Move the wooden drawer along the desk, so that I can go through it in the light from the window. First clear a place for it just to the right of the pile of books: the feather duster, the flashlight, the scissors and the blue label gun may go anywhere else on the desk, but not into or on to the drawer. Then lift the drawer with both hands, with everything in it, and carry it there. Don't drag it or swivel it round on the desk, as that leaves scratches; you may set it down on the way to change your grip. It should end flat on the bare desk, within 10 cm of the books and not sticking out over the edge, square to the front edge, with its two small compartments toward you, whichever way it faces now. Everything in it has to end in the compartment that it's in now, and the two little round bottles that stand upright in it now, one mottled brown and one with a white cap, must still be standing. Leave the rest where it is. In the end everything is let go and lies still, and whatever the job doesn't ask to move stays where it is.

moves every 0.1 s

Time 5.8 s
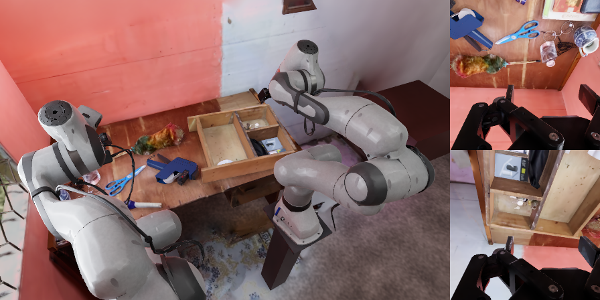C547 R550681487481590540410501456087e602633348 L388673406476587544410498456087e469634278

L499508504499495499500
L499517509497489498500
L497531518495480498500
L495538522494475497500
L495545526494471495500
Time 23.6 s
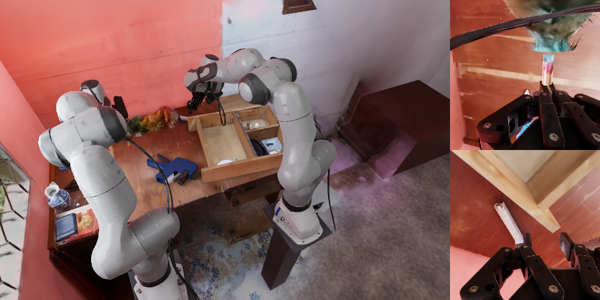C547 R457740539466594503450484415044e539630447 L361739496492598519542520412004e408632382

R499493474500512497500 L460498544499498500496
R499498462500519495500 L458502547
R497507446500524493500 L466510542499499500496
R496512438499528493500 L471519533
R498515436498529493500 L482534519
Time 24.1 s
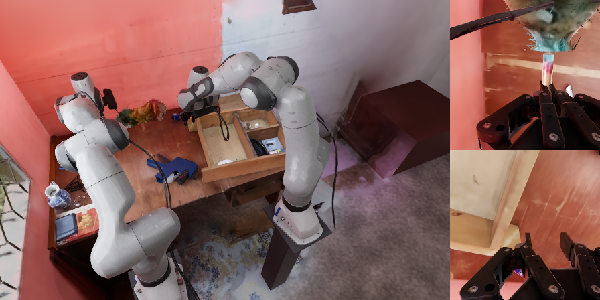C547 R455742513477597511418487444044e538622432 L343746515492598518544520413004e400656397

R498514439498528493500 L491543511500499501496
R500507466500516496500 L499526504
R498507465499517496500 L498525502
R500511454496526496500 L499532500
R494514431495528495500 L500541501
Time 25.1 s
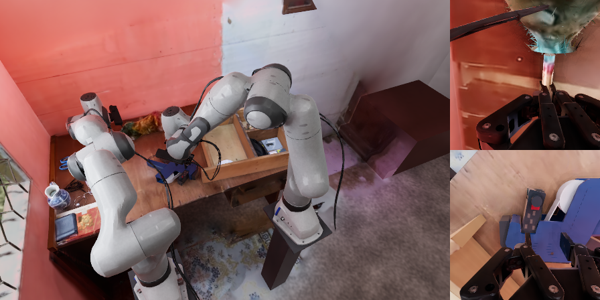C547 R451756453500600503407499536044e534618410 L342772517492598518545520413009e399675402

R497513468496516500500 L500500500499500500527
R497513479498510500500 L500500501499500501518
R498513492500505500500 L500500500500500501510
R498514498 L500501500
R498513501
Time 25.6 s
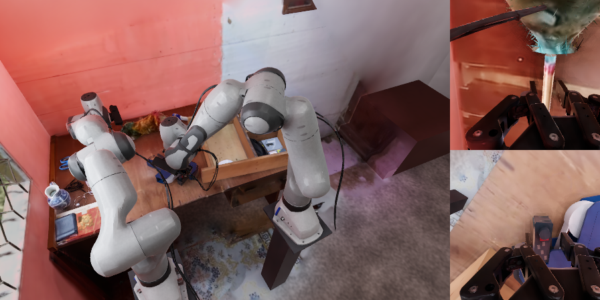C547 R451762445501600500413501548044e530620407 L342772517491598518545520413032e399675402

R498513501
R498509500
R498508501
R498504501
R498502501
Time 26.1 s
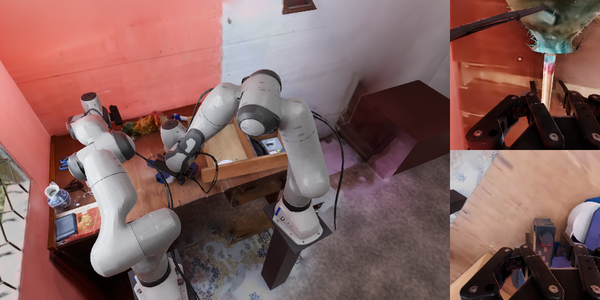C547 R451766445501600500413501548044e528622408 L342772517491598518545520413032e399675402

R498500500
hold
hold
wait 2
R499505498 L502491498499501500500
R499509496 L504481496
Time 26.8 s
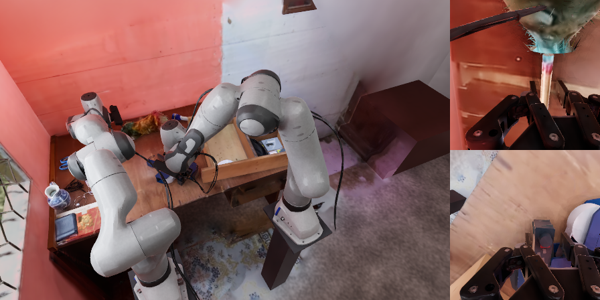C547 R450767444501600500412501548044e527622408 L342770516491598517545519413032e399672401

R499512497 L513466491500505499500
R499511498 L520458486500508498500
R499506500499500501460 L531458480500514497500
R500501500499499501460 L537461478499518498500
R500499500500500500460 L543463477499519497507
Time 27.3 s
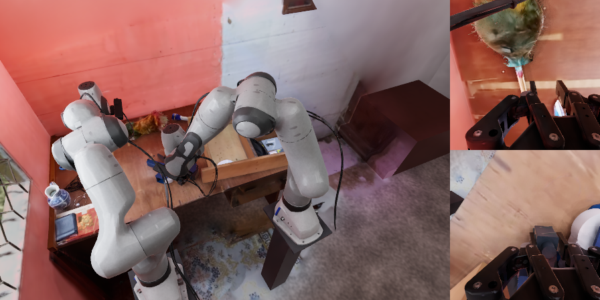C547 R450771444500600500412500548029e525624408 L356751507497599516524516404033e402648392

R501499499500500500468 L543462477499519497507
R500499499500500500475 L542462476499520497509
R501499500500500500475 L542463475499520498500
R501493500500500500475 L541465478498519498505
R501487500 L538467479498518498500
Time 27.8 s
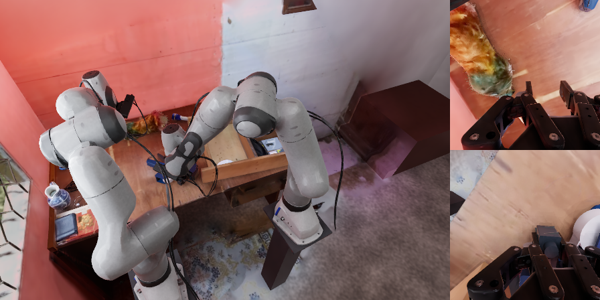C547 R450770444500600500412500548026e526624408 L378733494506599511488512401043e409628380

R500478500 L527474486499513498500
R500474500 L519481489500509499500
R501477500 L509491496500505499500
R501483501 L504496501
R500492501 L499498503
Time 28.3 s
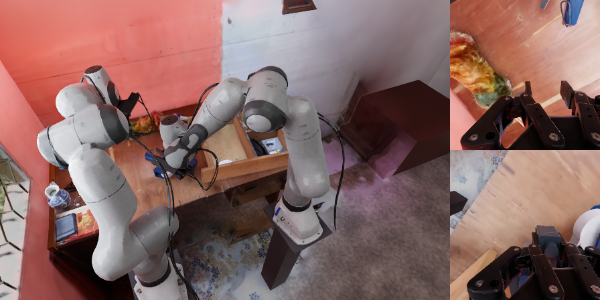C547 R450760444500600500412500548026e532619408 L385727490509599509478511403044e413623375

R500497500 L500497503
L501496503
L501496503
L500498501
hold
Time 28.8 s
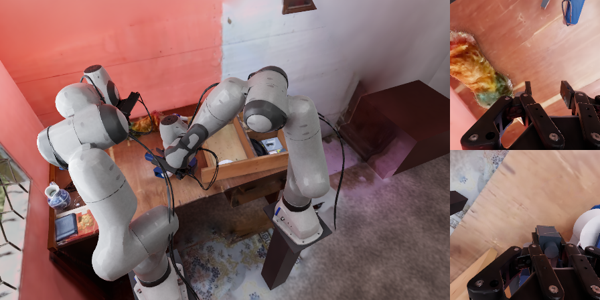C547 R450759444500600500412500548026e533618408 L385727491509599510478511403044e413623375

R499488500
R499477500
R502460503
R504452506
R511457519500498499490
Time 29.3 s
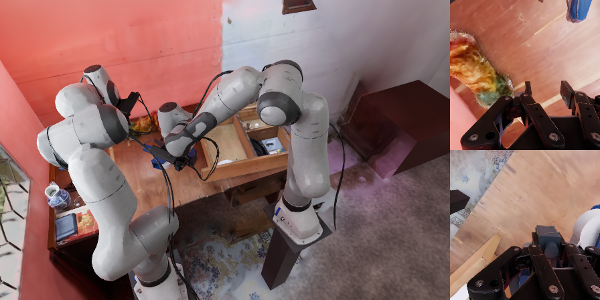C547 R451742446500600500412500547026e542613409 L385726491509599510478512403044e413623375

R516467529500496499490
R524486546500495499490
R528495553500495500490
R530501557500494500490 L511501497500503500500
R529500557500493501490 L521502495499507500500
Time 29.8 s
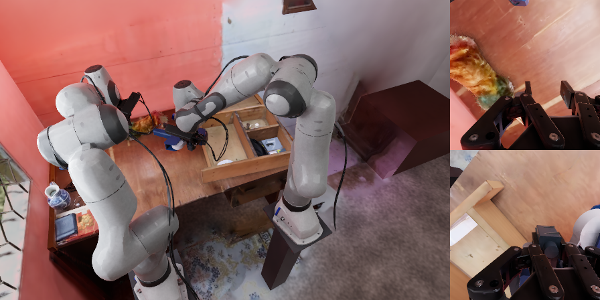C547 R465736472501600500408501539026e550611414 L388727490510599509474511404044e414623375

R528499557500494501490 L539503489499511500500
R528500558500494500490 L549504487498514500500
R528501558500494500490 L558505483498517500500
R527501558499494500490 L560506484498518500500
R528501558499493501490 L560506483498518500500
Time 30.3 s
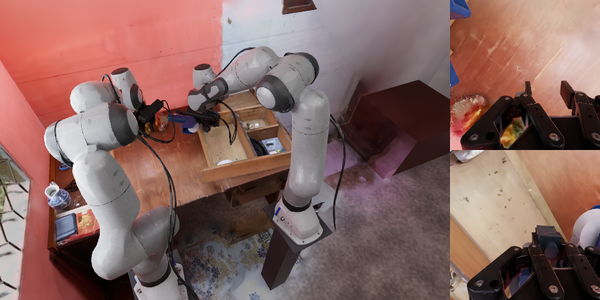C547 R482736503501600501404500528026e548613422 L416729483512599501446508416044e422618372

R527500558499493500490 L560506483498518500500
R527500558499494500490 L560506484498518500500
R527500558499494500490 L560506483498518501500
R527501559499494501490 L560506483497518501500
R527501558499494501490 L559506483497518501500
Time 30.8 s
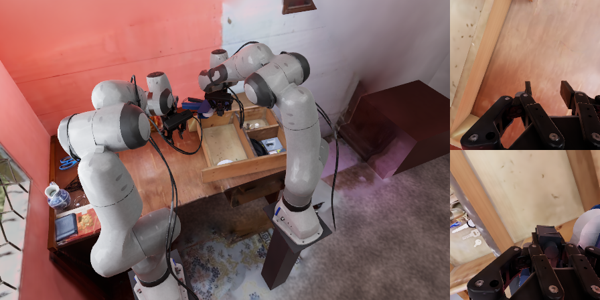C547 R498736534501600500401501517026e543621435 L450732474511599492420504440044e430616371

R526501559499494501490 L557506485498518502500
R526500559499493501490 L558507485498518502500
R526501558499493501490 L556508485498517502500
R525502557499494501490 L551506487498515502500
R520512548500495501490 L535504492499511501500
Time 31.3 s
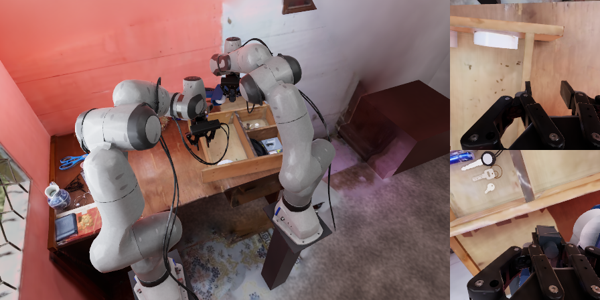C547 R514737564501600500400501506026e541633453 L480735466506599486405501468044e437617374

R515521540499496501490 L526503495499508501500
R507537523 L509502498500504501500
R502546513 L502502500
R498551504 L497500501
R497551502 L498500501
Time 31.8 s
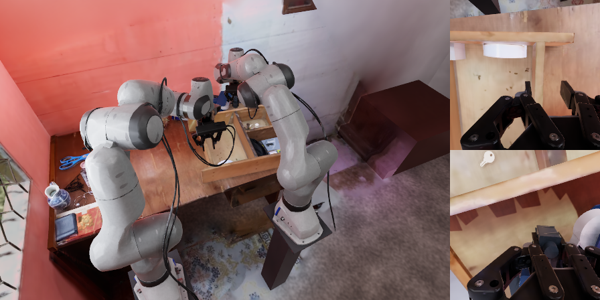C547 R518758573501600499400501503026e540647464 L484736466505599485404500473044e438618376

R498541501 L499500500
R499532502
R498516502
R498508501
R498503501500499501516
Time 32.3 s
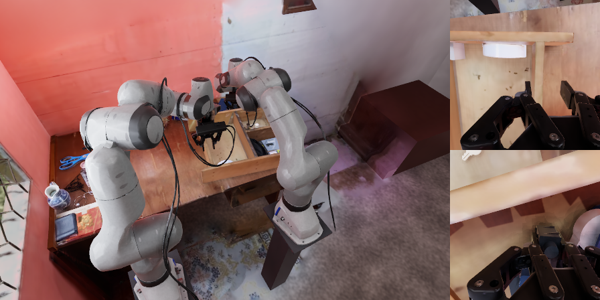C547 R518770573501600499400501503026e539654467 L484736466504599485404500473044e438618376

R498503501500499501516
R499502501500500501516
R499503500500500501510
R500504499
R499503499
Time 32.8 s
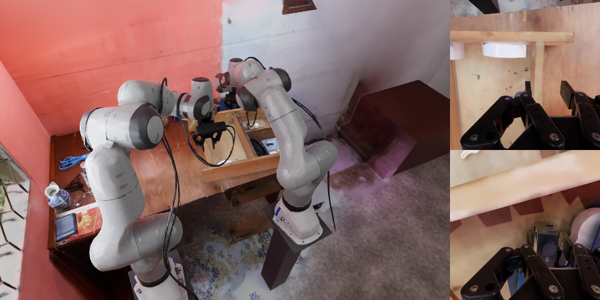C547 R518770573501600500400501502042e539653467 L484736466504599486404500473044e438618376

R500502500
hold
hold
R500490500
R500479500
R501460498
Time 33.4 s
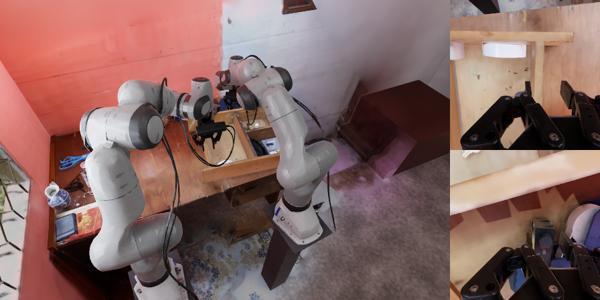C547 R517764574499600500400499502042e540651466 L484736466504599486404500473044e438618376

R503449496
R512450491498499499500
R520457487496497499500
R537473480494495499500
R545481475493493499500
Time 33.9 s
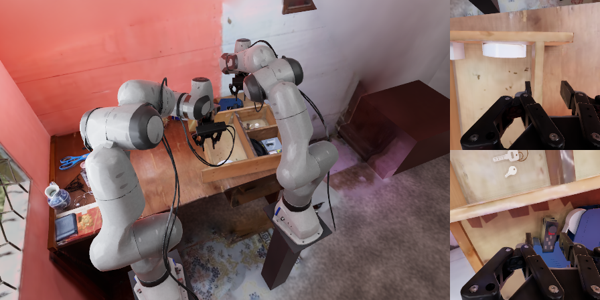C547 R528743568500600494400500496042e547638460 L484736466504599486404500473044e438618376

R553490469492492499500
R554491468492492499500
R556492467491491498500
R556491468491491498500
R551492470491492498500
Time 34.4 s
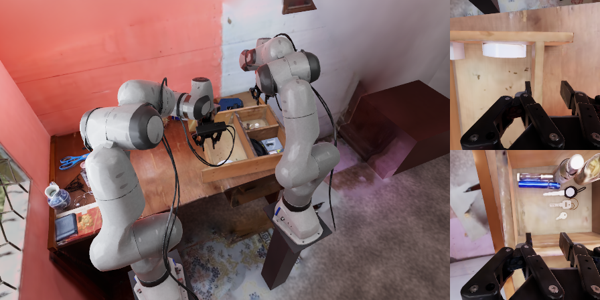C547 R557738552504598478402500480042e557628455 L484736466504599486404500473044e438618376

R547492472492492498500
R535494478495494498500
R525496484496496499500
R511498491
R505500497
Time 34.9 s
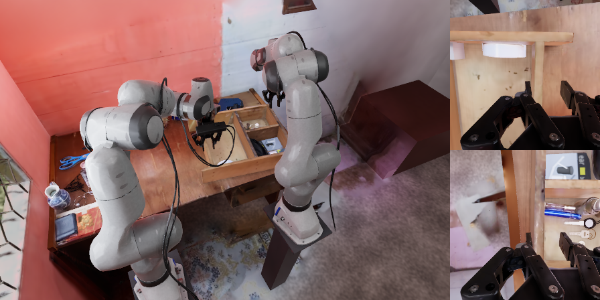C547 R571736544507595471404499473042e561624453 L484736466504599486404500473044e438618376

hold
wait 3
R500504500 L500504500
R500508500 L500509500
R500517501 L501518501
R500523501 L501524502
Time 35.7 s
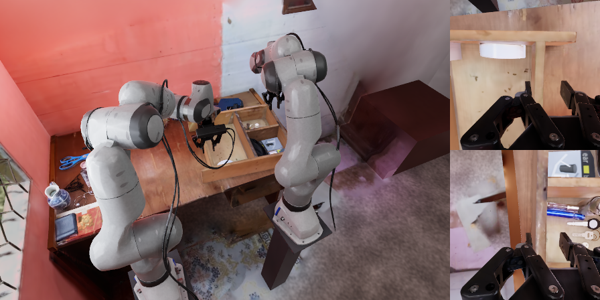C547 R571741544509595471404500472042e561626454 L484741465504599486404500473044e438619378

R499530500 L501531502
R499533500 L500533501
R499530501 L501530501
R500526501 L501526501
R500515501 L500516502
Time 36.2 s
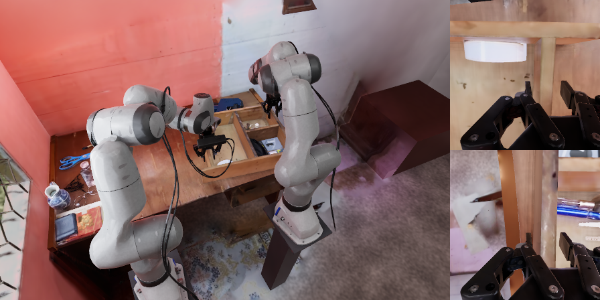C547 R571756544509595471404500472042e559631459 L484756465504599485404500473044e436625385

R499509500 L500509501
R498503500501500500460 L500502501500500500460
R499501500501500500460 L501501501500500500460
R500501499500500500461 L501501501500500500460
R500500499500500500470 L500501501500500500467
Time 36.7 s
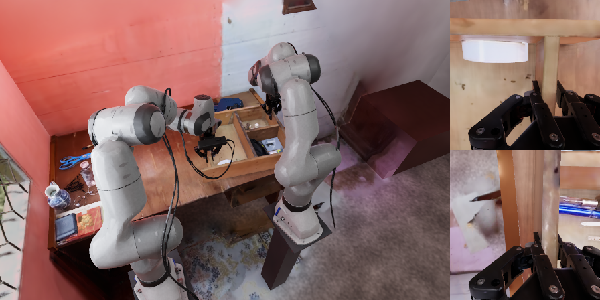C547 R571757544509595472404501472020e559632460 L485757466504599486404500473021e436626386

R500500499500500500479 L499501500499500500476
R499500499500501500481 L496501499499500500483
R499497499500501500481 L496498499499500500483
R500494499500500501481 L496496499499500500483
R500490499 L497491499
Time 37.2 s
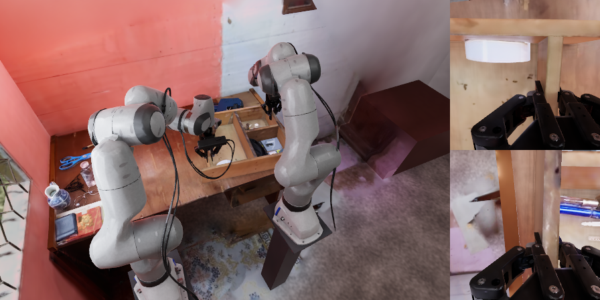C547 R570757544508595471404500473019e559632460 L484757466504599486404500473017e436626386

R501485500 L499486499
R502483502 L500484500
R503483502 L501485501
R503489502 L501491500
R503492502 L501494500
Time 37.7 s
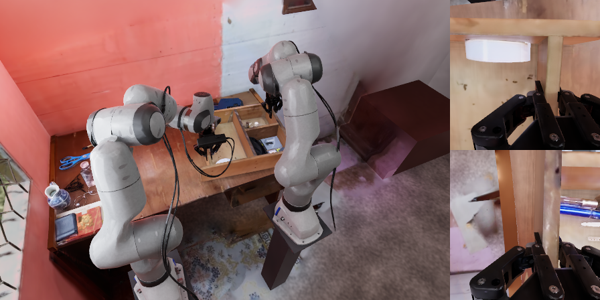C547 R570754544508596471404499473019e559630458 L484754466504599485404500473017e437624384

R503493502 L501494501
R503492502 L501494501
R503492503 L501494501
R502494502 L500495501
R502497501 L500497500
hold
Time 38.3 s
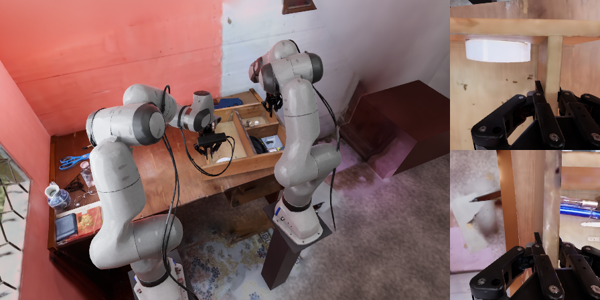C547 R570752544508595471404500472019e560629458 L485752466504599485404500473017e437624384

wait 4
R500495500 L499495500
R500490500 L499490500
R498485496500502499490 L493485501500501501490
R496484491500504499490 L487483501500503501490
R491485482500507499490 L474484502500506500490
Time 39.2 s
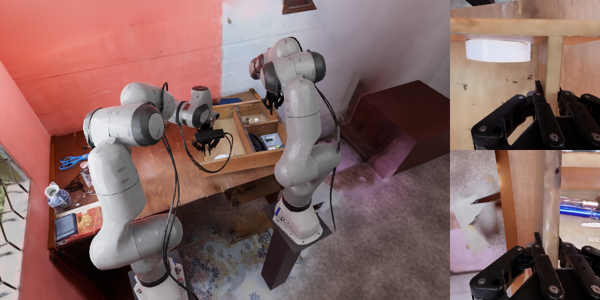C547 R569746542507595471403500476019e561626454 L481746467503599486403500477017e436621381

R487485476500509500490 L466485503500508500490
R481488467500512500490 L453489506500512500490
R478492461500515500490 L446492508499514500490
R472497453501517500490 L438497512499517500490
R468499451501518500490 L435498515500517501490
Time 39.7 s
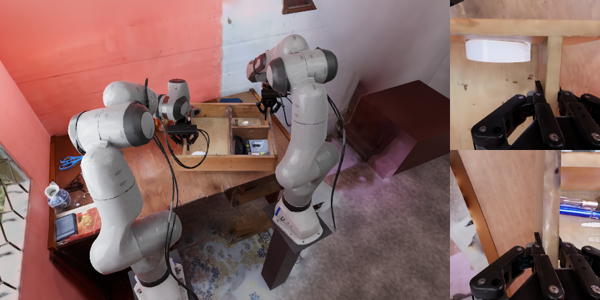C547 R558741522500595470400500501019e564616439 L454741471500599485400501501017e430620377

R465499448501518500490 L437499517500518501490
R464499447501519500490 L439499517500518501490
R461499446501519500490 L441499519500518501490
R458498446501519500490 L442499520500518500490
R455498446500519500490 L445498521500518500490
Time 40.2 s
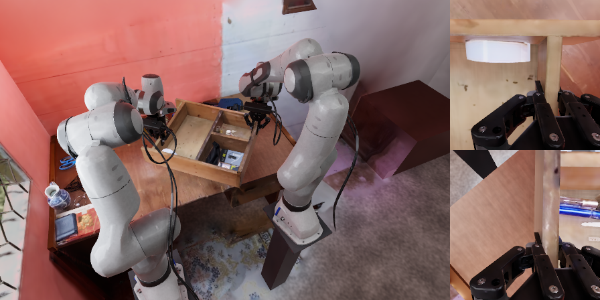C547 R538740494491596472406501533019e573608419 L422741480496599485406501534017e421624380

R452498446500519501490 L447498522500518501490
R449499445500519501490 L450498522500518501490
R447499444500519500490 L452499522500518501490
R443498445500519500490 L454499523501519501490
R441498445500519500490 L457499523501518501490
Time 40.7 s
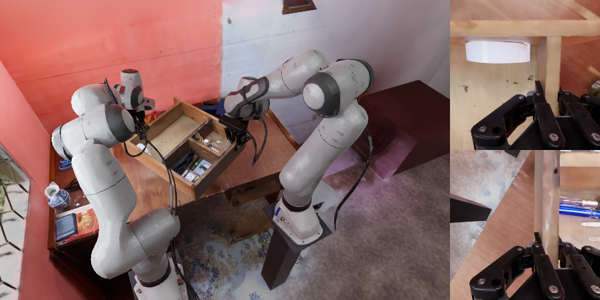C547 R510739466482596477422501562019e579606405 L396740489491599488422501563017e413632385

R438499446500520501490 L461498523500518501490
R436499447500520501490 L463499523500518500490
R433499449500519501490 L466499522500518500490
R432499452500519500490 L468500521501518500490
R436503458499517500490 L474504518500516501490
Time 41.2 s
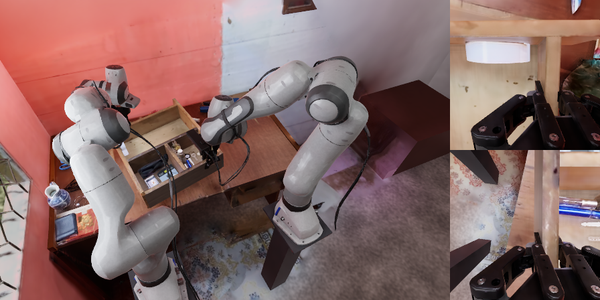C547 R477739439476596484446500584019e572606402 L377739499488599492447501585017e406641390

R442507464499515501490 L479508516500514501490
R456515474499512501490 L487515513500511501490
R463518480500510501490 L492519512501509500490
R477522489500507500490 L498524508501505500490
R485524494500505501490 L500526507501503500490
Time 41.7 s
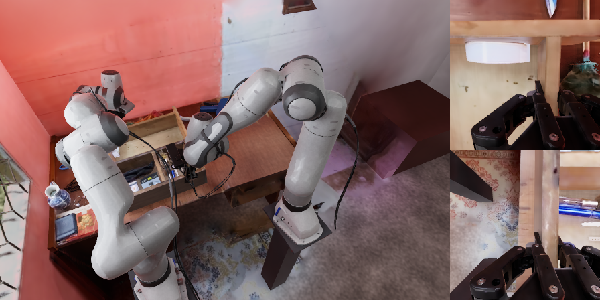C547 R459748428474596488460501591019e555609408 L369748502487599494461501592017e403649394

R493522499 L504524505
R495520499 L505522504
R496513499 L504516503
R496509499 L505512503
R496504500 L505507503
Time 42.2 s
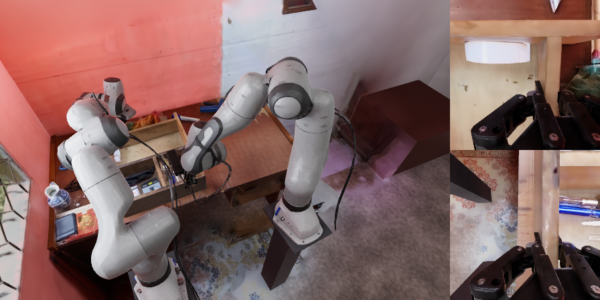C547 R459757427474596488461501592019e547611411 L369756503487599494461501592017e402652396

R497503500 L505506504
R497501500500501501527 L505505504500500501529
R497500500500501501527 L505505503500500501529
R497499500500501501527 L505504503500501501528
R502504497499502499519 L504508502500501500521
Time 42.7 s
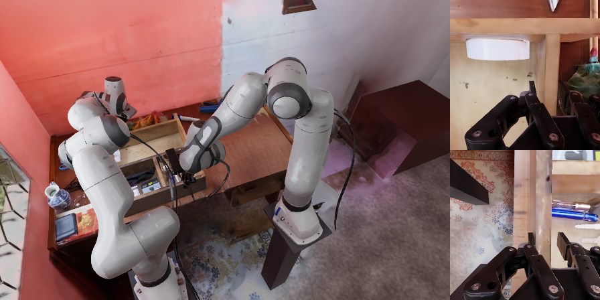C547 R457756429472595489460499592040e547612412 L369755503486599494461501592038e403652396

R505506496499502498510 L503510502500501500512
R505506496 L503510502
R503504498 L502506503
R501502499 L500502501
hold
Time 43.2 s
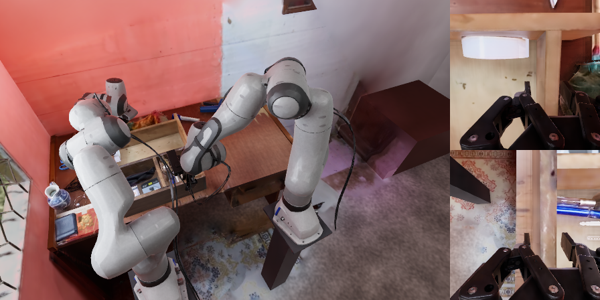C547 R458757428473596488462500592047e546612412 L370757503486599494462501592046e403653396

hold
hold
hold
R500491500 L500491500
R500482500 L500482500
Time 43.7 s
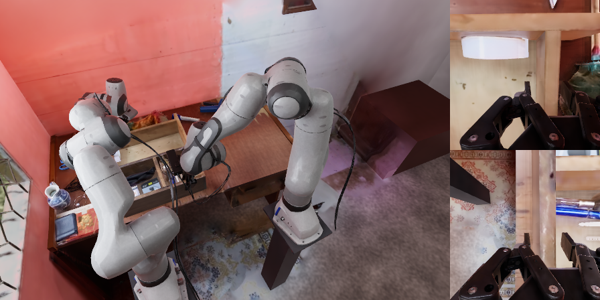C547 R457755428473596489462500593047e549611411 L370756504486599494462500592046e403652396

R502466499 L501465499
R504457499 L503457498
R509451498 L504452493
R514451498 L505452488
R521457497 L508457482
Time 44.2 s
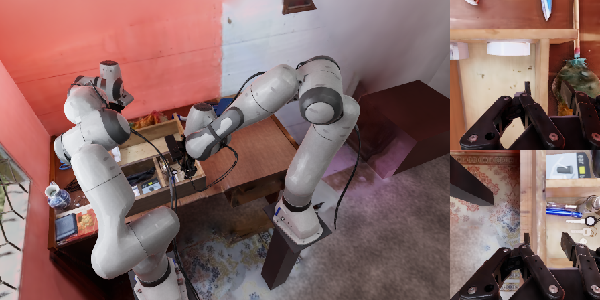C547 R460732427472595488462500592047e568606401 L371733501486599494462500592046e406642391

R524461497 L510461478
R521472497 L509473481
R516480498 L507481485
R508492499 L504493493
R504499501 L503499497
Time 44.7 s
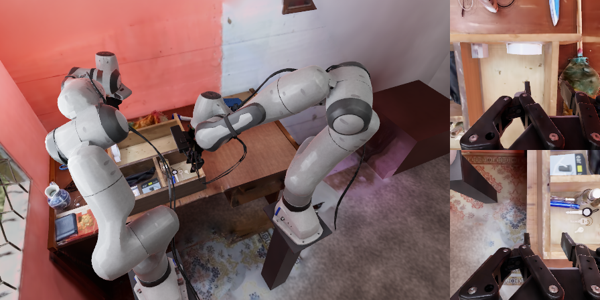C547 R467721425473595488462500592047e583606393 L374721494486599494462500592046e409632384

R502501501
R502501501
hold
hold
hold
hold
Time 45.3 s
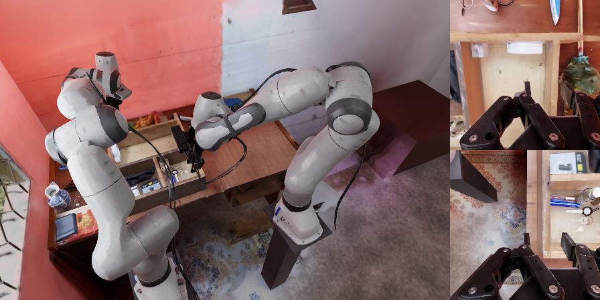C547 R467721425473596488462500592047e582606393 L374721494486599494462501592046e409632384

hold
hold
hold
hold
hold
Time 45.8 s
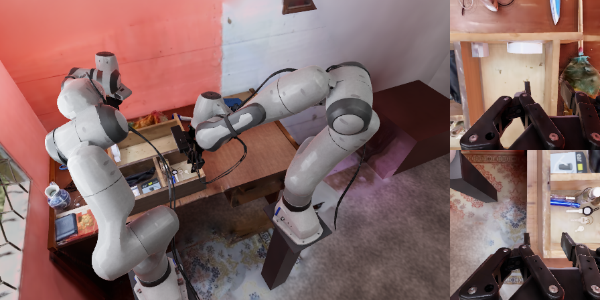C547 R468721425473596488462500592047e583606393 L374721494486599494462501592046e409632384

hold
hold
hold
hold
hold
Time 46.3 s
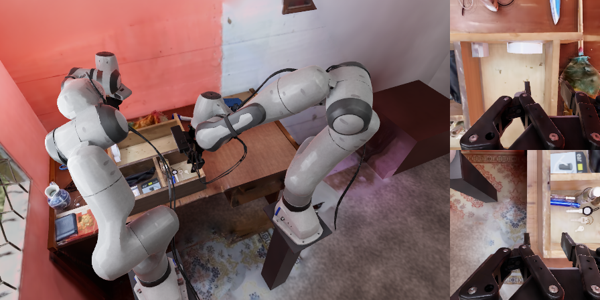C547 R468721425473596488462500592047e583606393 L374721494486599494462501592046e409632384

done
